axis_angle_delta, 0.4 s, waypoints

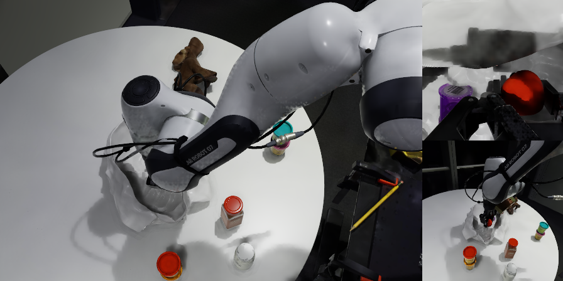R 653 83 64, -3 0 -100, -19 98 0, 45. Camera 391 425 972, 18 -46 -87, -93 -37 0

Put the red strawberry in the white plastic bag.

position: 1.4 0.3 -3.3; rotation: 0.15 -0.97 -0.19 1.3; gripper: 0.5
